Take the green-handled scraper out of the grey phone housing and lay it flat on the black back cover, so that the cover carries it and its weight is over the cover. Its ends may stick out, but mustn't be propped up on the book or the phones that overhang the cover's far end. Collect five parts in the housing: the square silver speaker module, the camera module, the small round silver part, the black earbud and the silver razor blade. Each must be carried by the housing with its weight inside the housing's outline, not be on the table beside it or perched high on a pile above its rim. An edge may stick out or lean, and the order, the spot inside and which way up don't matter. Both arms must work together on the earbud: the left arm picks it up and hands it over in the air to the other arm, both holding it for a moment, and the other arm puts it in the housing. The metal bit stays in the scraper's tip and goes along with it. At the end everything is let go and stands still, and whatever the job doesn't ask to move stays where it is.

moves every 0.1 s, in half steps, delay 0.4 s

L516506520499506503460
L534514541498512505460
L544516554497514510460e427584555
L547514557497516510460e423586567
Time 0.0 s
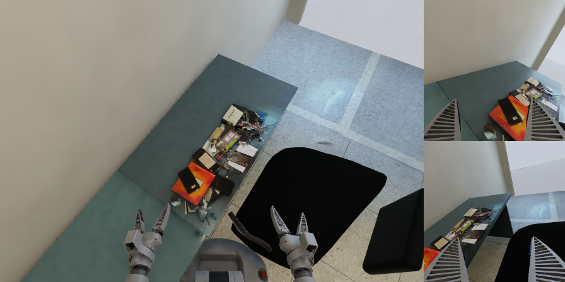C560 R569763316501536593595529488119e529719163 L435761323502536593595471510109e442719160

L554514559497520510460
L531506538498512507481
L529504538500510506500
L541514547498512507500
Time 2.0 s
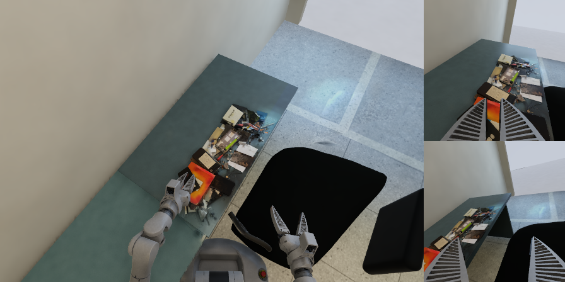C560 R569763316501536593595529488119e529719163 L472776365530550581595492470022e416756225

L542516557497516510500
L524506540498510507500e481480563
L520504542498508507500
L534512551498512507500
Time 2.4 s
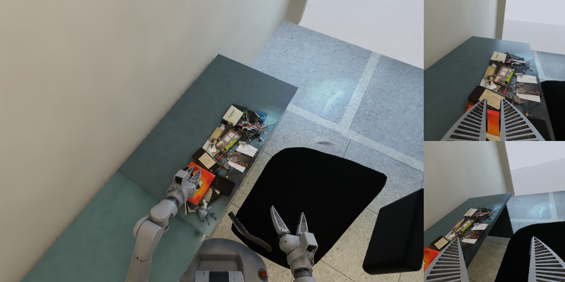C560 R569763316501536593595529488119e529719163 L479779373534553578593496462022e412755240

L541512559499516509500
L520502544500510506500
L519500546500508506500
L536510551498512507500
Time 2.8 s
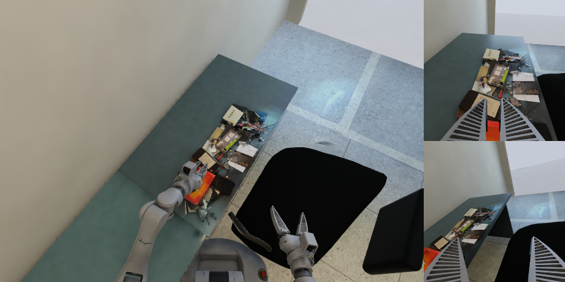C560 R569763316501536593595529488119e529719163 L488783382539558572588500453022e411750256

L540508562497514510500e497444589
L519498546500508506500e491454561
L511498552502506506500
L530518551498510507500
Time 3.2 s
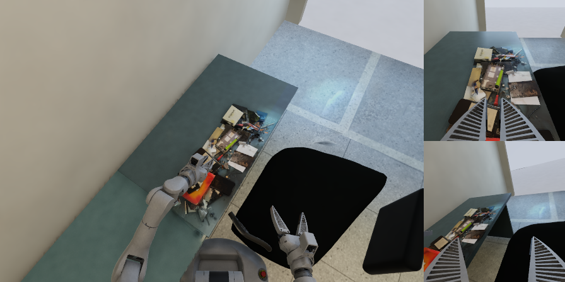C560 R569763316501536593595529488119e529719163 L494786389542560568584502446022e411745267

L537520559498512507500
L522502543501506502500
L521508539503504501500
L528524536501504502500
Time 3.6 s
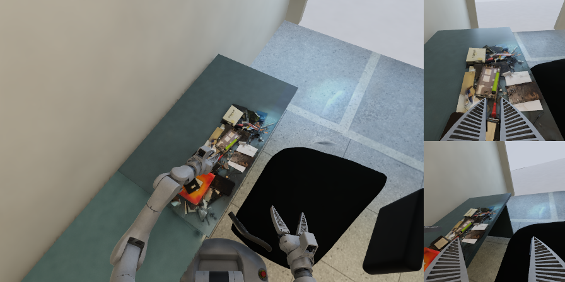C560 R569763316501536593595529488119e529719163 L500790397543564563580505440022e412737280

L528526534499504503500
L519512527
L517512522
L515516518
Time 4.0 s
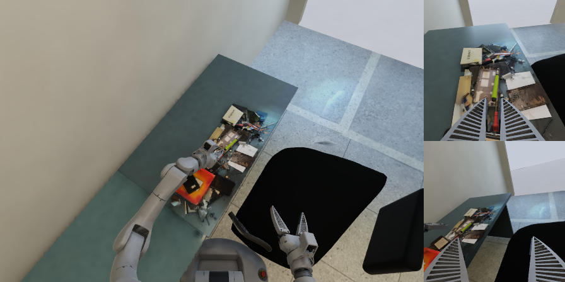C560 R569763316501536593595529488119e529719163 L506795406544566561577507436022e417731289

L513516512
L511510511500502500500
L512508508
L508506510
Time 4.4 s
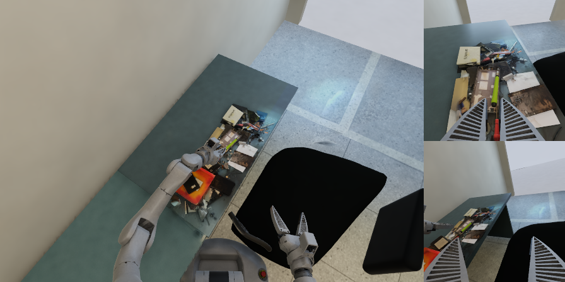C560 R569763316501536593595529488119e529719163 L508799409544566561577507436022e420729292

L509506507
L507506506
L508506505
L508506505
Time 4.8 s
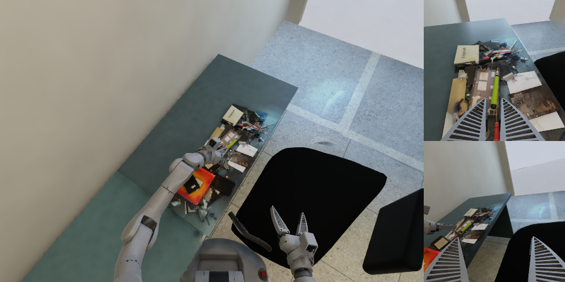C560 R569763316501536593595529488119e529719163 L509801411545566560576507436022e423728294

L506502504
L505498502
L503498501
hold
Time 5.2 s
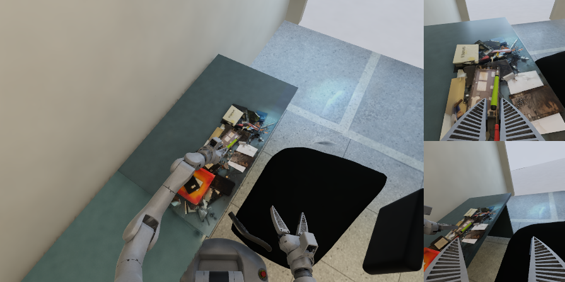C560 R569763316501536593595529488119e529719163 L510803412545566560576507436022e424728295

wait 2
L511514513504502499500
L522528526505502496500
L528534528505500496500
L525528527
L522520519503500497500
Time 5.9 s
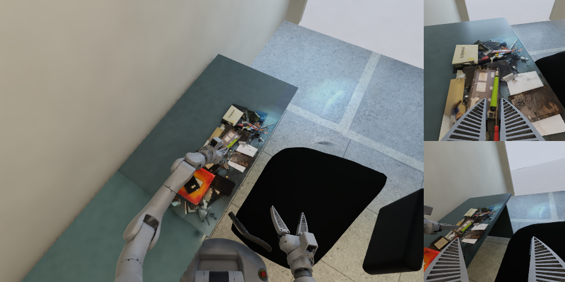C560 R569763316501536593595529488119e529719163 L512805414546565561576508435022e427727296

L518514519
L516514513
L512506510
L510504509
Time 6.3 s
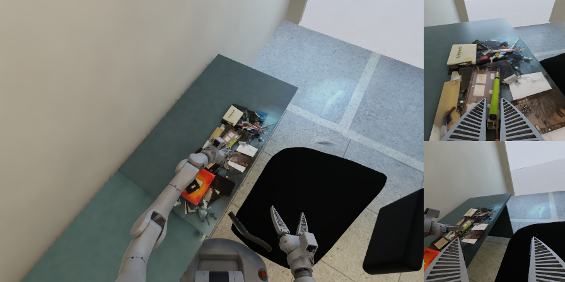C560 R569763316501536593595529488119e529719163 L515810418546563562576508436022e432726298

L510506509
L509506507
L508502505
L506502504
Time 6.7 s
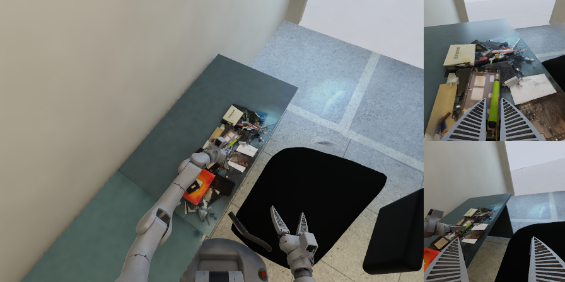C560 R569763316501536593595529488119e529719163 L517813421547562563576508436022e437724300

L507504506
L507506508
L509502507
L508498504501500497495
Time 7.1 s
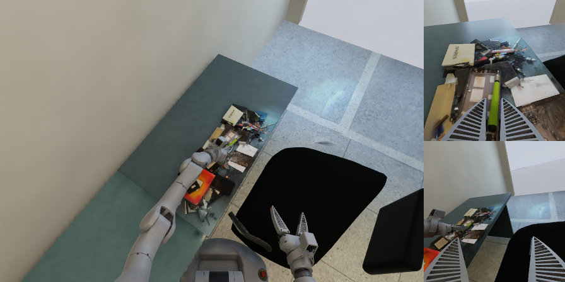C560 R569763316501536593595529488119e529719163 L518814422547562563576508436022e440722301

L504498500501500497495
L501502497500500500494
L500500500500500500494
L496500501500500500495
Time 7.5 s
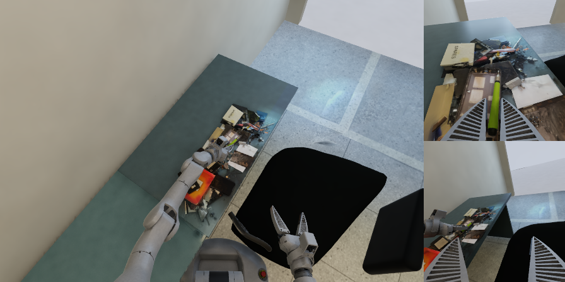C560 R569763316501536593595529488119e529719163 L519815423547562563576508436019e443720303

L496502501500500500495
L497502499500500500495
L497502499500500500495
L498502501500500500507
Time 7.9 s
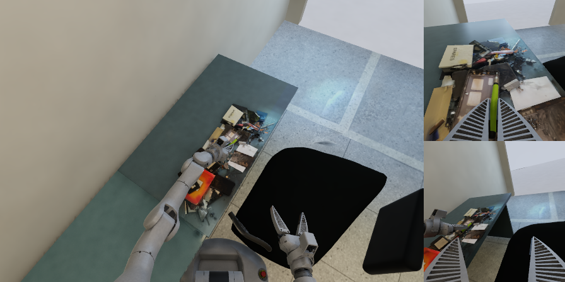C560 R569763316501536593595529488119e529719163 L520815423548562563576507435012e443720302

hold
hold
hold
hold
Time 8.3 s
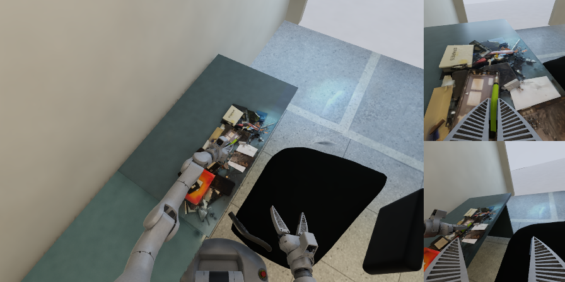C560 R569763316501536593595529488119e529719163 L519815423548561563576508435011e443720302

hold
L501478497
L502456495
L499448479
L499454462
L499474441498498501500
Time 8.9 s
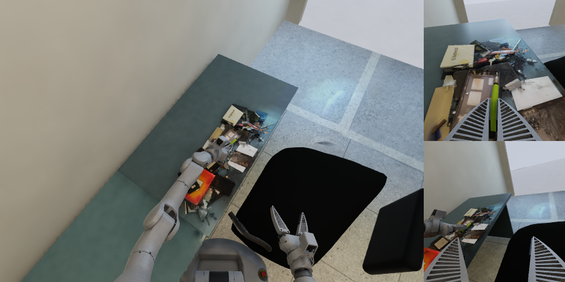C560 R569763316501536593595529488119e529719163 L520812423548562563576508435011e440722301

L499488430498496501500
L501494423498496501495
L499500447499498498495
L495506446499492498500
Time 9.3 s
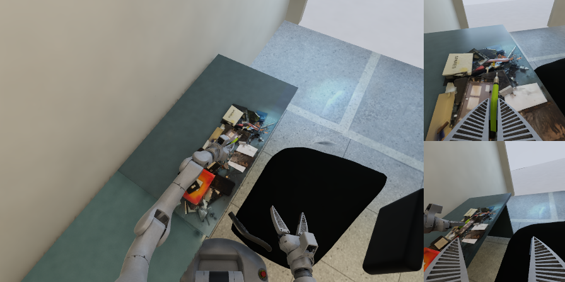C560 R569763316501536593595529488119e529719163 L520804416547561563576508436007e432728297

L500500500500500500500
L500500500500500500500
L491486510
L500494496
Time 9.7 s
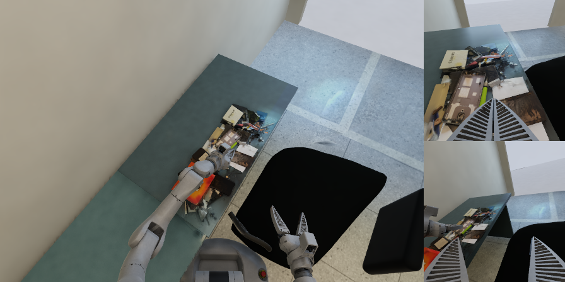C560 R569763316501536593595529488119e529719163 L520803405545562564578507438000e427735289

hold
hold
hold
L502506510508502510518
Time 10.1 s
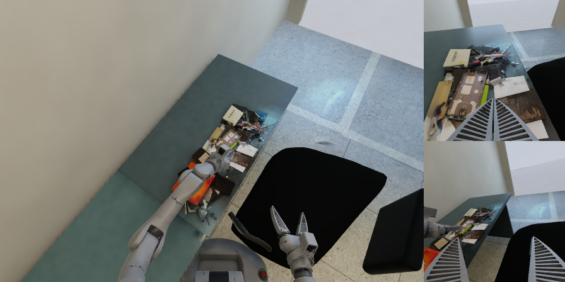C560 R569763316501536593595529488119e529719163 L520803405544562565579508439000e427736288

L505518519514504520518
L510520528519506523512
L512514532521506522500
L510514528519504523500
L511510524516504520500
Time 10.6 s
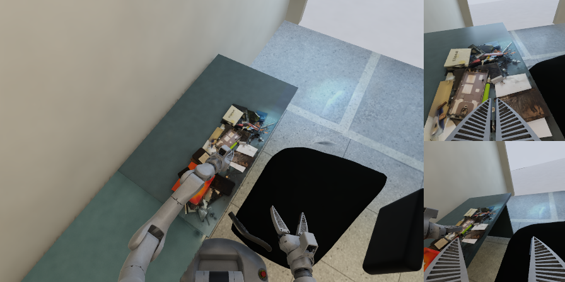C560 R569763316501536593595529488119e529719163 L519806407540562567577517439016e428736289

L511506519512504515500
L507502514507502508500
L509500512507502506500
L508502510507502508500
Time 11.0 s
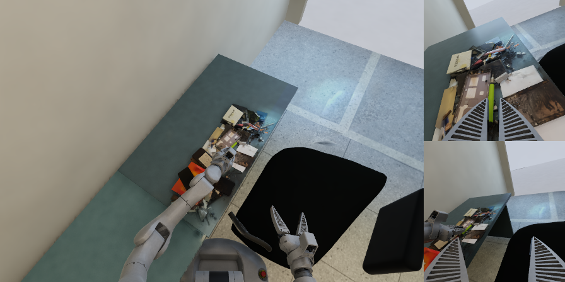C560 R569763316501536593595529488119e529719163 L520810412533559574571537439017e434734292

L508502510507502508500
L508502510507504508500
L508502510507504506500
L508502510507502506500
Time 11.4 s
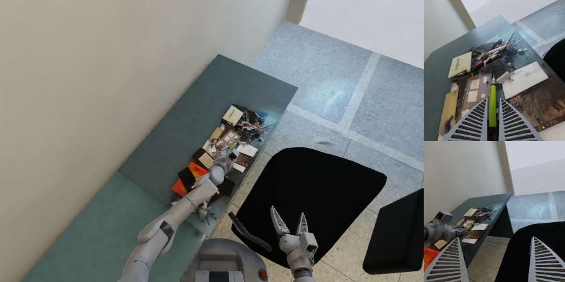C560 R569763316501536593595529488119e529719163 L520811414530558576567544441017e438733293

L507500508507502506500
L508498504
L506496504
L505496502
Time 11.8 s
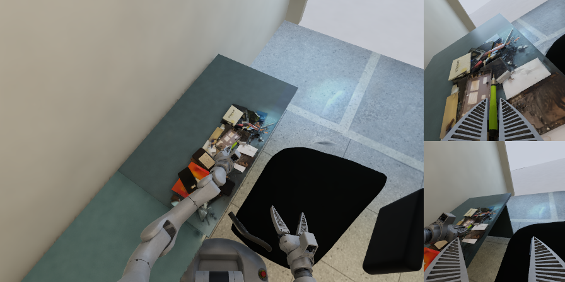C560 R569763316501536593595529488119e529719163 L521813416528556578564550442017e440732294

L507494502
L506496500
L504496500
L504496500
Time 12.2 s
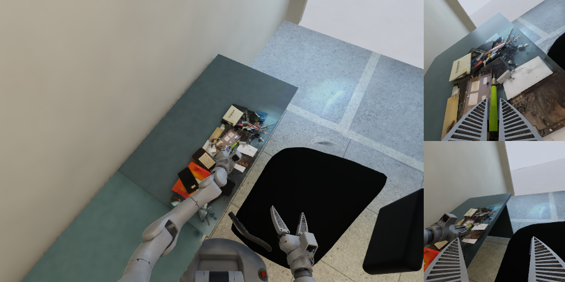C560 R569763316501536593595529488119e529719163 L521813416527555579563551442017e441732295

L503498501
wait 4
L503506507
L506510515
L507506512
L508504510
L508506510
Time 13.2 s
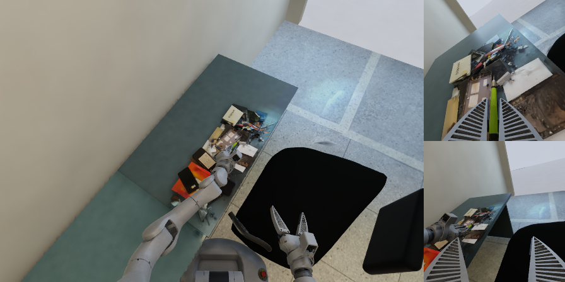C560 R569763316501536593595529488119e529719163 L522813417527555579563552442017e442731295

L505506509
L505504509
L505504507
L506504504
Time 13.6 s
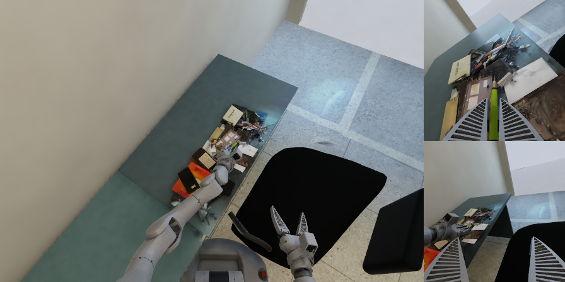C560 R569763316501536593595529488119e529719163 L522814420527555579563552442017e446729296

L506504504
L504504505
L503502503
hold
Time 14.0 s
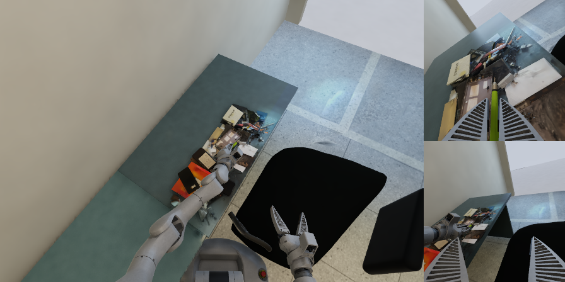C560 R569763316501536593595529488119e529719163 L523815421527555579563552442017e449727297

hold
hold
hold
hold
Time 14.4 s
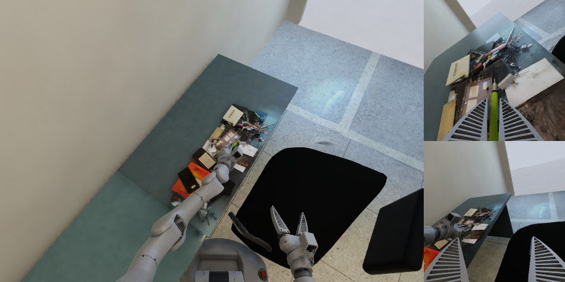C560 R569763316501536593595529488119e529719163 L524815422527555579563552442017e450726298

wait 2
L500502500
L498502501500500500495
L500500500500500500495
L500500500500500500495
L498500501500500500495
L498500501500500500495
L500500500500500500495
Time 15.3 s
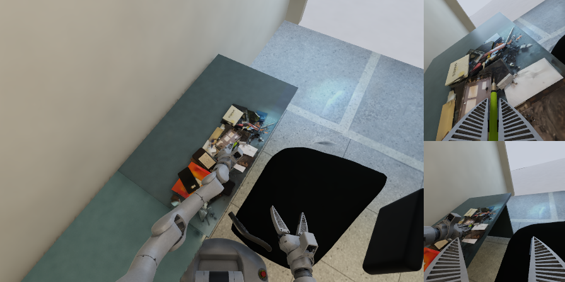C560 R569763316501536593595529488119e529719163 L524816422528555579563551442012e450726298

L500500500500500500495
L500500500500500500495
L498500501500500500507
hold
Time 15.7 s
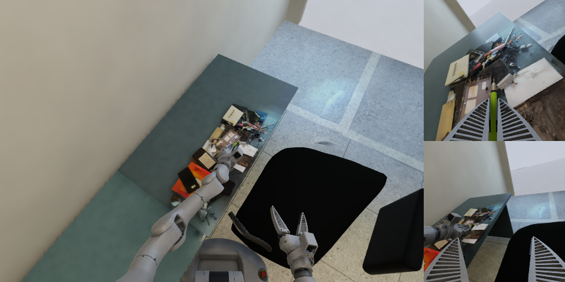C560 R569763316501536593595529488119e529719163 L524816422528555579563551442010e450726298

hold
hold
L502482499
L504466499
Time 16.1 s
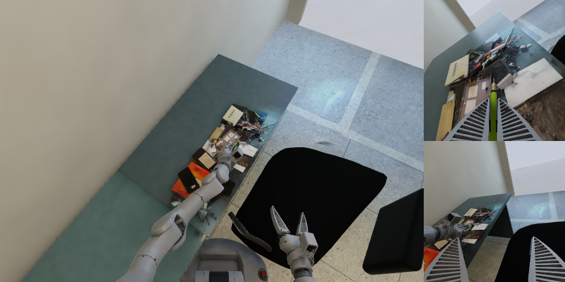C560 R569763316501536593595529488119e529719163 L524816422528555579563551442011e450726298

L499462492499498498500
L495464487497496497500
L492472462493492494500
L493478441492488490500
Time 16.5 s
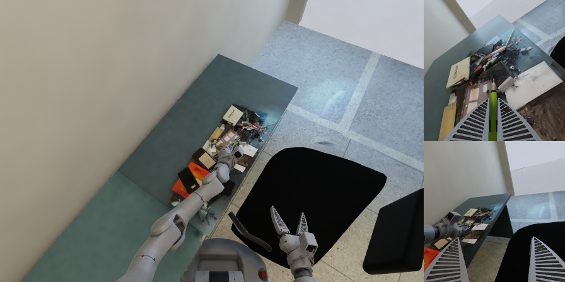C560 R569763316501536593595529488119e529719163 L525812422528555579563552442011e448727297

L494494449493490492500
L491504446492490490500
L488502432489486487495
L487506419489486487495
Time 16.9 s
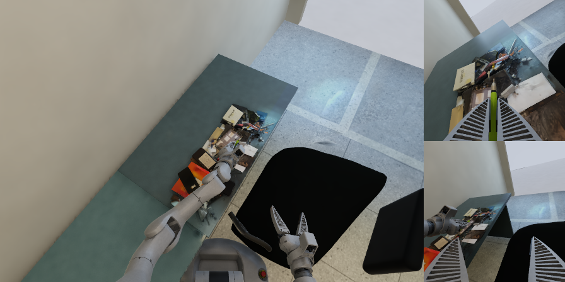C560 R569763316501536593595529488119e529719163 L525804416527555579568547443010e442731295

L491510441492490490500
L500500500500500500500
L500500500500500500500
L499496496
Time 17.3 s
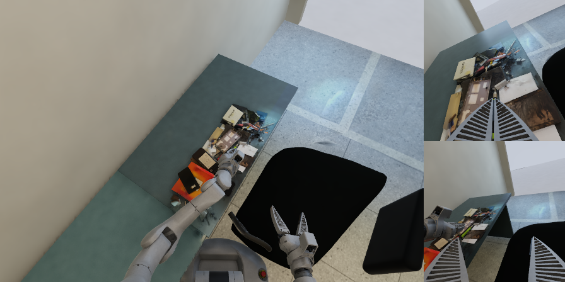C560 R569763316501536593595529488119e529719163 L524802404525557578576538447000e438738288

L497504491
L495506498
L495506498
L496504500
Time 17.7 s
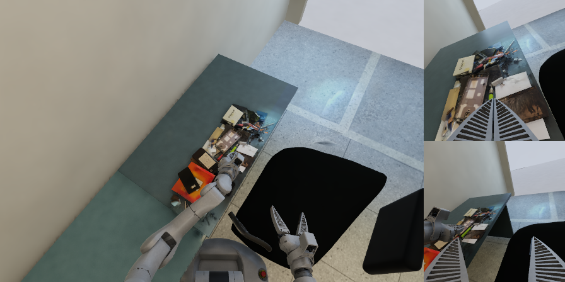C560 R569763316501536593595529488119e529719163 L524802402526557578577537448000e437741285

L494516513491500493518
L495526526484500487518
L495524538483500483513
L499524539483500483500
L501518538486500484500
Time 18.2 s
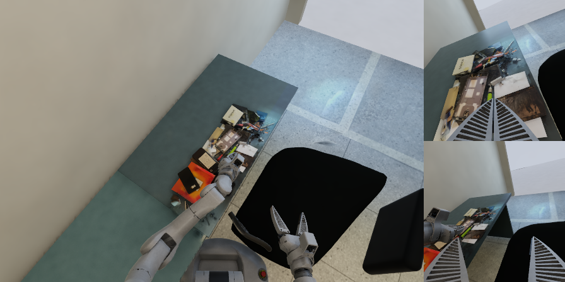C560 R569763316501536593595529488119e529719163 L524804402527559576577534446005e437740286

L503514531488500485500
L502510527489500487500
L504502516495500491500
L504498516496500495500
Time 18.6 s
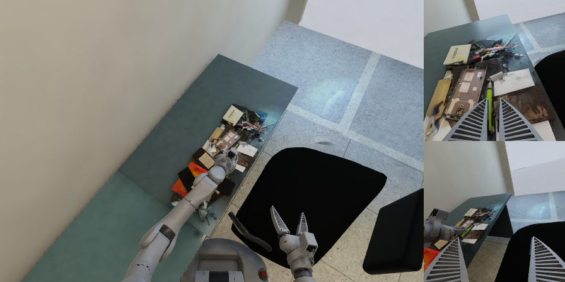C560 R569763316501536593595529488119e529719163 L523810408534565568580518443017e437736290

L507504512495502493500
L503502514495502493500
L502502512496500495500
L504500511496500495500
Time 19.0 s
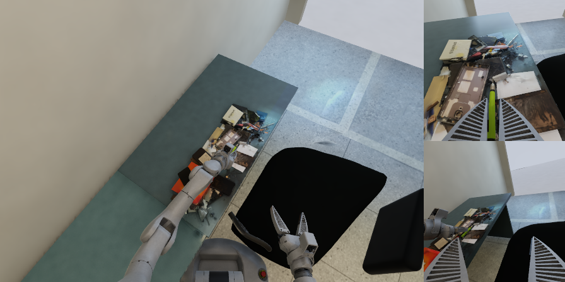C560 R569763316501536593595529488119e529719163 L522813411537566565581510443017e438732294

L508500510495500493500
L504500511497500493500
L505500509
L504498505
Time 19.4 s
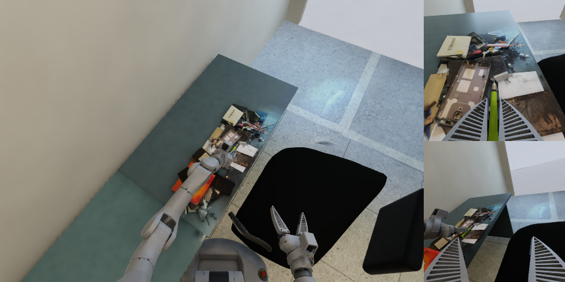C560 R569763316501536593595529488119e529719163 L522814414540568562581504442017e439728297

L507496502
L507496502
L505496502
L505496502
